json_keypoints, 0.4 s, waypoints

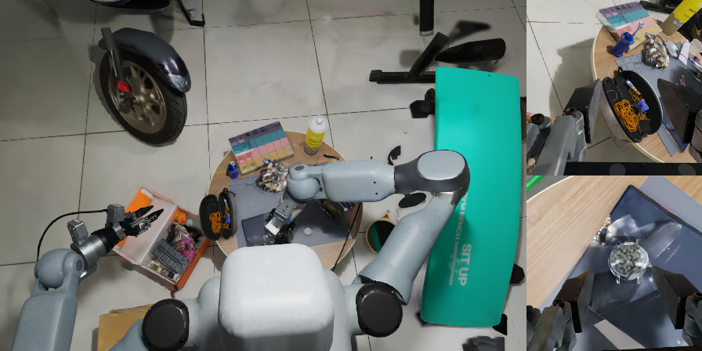R 243 -33 58, -32 30 -90, 67 74 1, 52. L 319 323 232, 58 -62 -52, -41 -78 48, 48. Camera 27 14 1258, 34 -2 -94, -8 -100 0
{"right": {"points": [280.6, -68.1, 166.4, 218.8, -59.2, 57.9, 266.6, -6.0, 58.6]}, "left": {"points": [248.9, 397.5, 294.0, 305.4, 296.4, 247.7, 332.8, 349.2, 215.4]}}

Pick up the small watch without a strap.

{"right": {"points": [269.8, -126.2, 169.2, 240.2, -149.2, 49.5, 267.0, -81.4, 52.0]}, "left": {"points": [287.5, 296.7, 231.4, 326.8, 179.0, 220.8, 348.7, 210.1, 166.2]}}
